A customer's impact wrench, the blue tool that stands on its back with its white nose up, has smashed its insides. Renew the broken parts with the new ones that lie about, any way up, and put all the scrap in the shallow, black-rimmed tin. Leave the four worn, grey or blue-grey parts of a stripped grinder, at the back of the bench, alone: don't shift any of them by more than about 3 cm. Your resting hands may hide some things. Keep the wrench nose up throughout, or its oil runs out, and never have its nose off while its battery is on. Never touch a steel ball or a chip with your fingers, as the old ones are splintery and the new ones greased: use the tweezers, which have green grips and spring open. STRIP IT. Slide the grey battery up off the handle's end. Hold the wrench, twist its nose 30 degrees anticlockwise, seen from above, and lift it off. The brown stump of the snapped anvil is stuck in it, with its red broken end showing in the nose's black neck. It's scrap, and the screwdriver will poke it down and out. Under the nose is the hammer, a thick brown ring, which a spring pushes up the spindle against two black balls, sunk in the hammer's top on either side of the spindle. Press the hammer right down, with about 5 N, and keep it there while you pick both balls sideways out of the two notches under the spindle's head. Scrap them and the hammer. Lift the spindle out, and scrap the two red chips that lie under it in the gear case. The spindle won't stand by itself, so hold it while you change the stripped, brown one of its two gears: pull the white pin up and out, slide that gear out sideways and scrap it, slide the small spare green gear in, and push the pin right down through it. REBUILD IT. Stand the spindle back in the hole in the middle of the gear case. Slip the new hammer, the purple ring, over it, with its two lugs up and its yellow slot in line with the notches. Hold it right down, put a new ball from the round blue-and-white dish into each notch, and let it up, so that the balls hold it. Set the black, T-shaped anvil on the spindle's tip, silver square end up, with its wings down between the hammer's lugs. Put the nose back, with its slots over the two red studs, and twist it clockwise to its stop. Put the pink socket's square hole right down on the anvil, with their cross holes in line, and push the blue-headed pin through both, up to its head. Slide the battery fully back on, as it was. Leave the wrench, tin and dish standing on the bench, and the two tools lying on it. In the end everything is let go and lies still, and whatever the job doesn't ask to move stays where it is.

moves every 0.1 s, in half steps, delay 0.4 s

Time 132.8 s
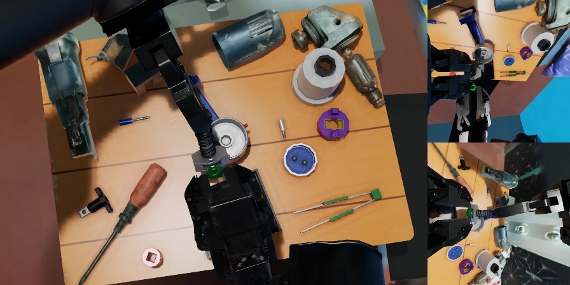C579 R501717280479567571596500529024e592679205 L495714297541569441520430432007e437625276

hold
hold
R500506500498500498490
R500510502
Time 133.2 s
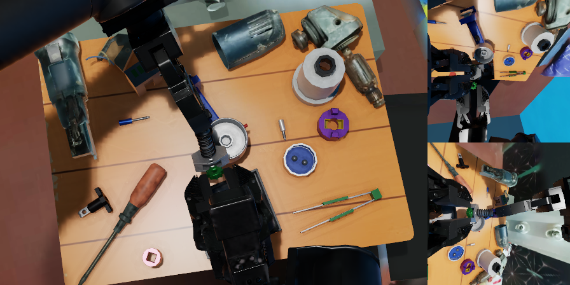C579 R501718280479566572596500528024e591680203 L495714297541569441520430432007e437625276

R498508504
R498506506
R496506508
R496508510
R496508510
R498508508
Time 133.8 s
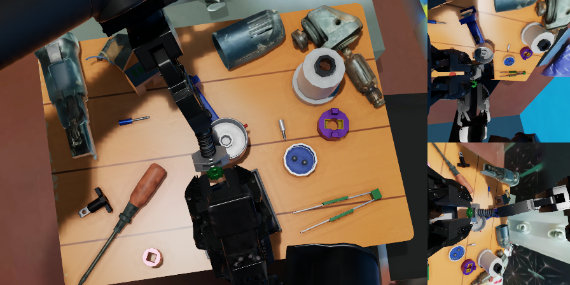C579 R501719280480567571596499528024e591680204 L495714297541569441520430432007e437625276

R496508508
R496504504498500500514
R498502502498500500512
R500500502500500500510
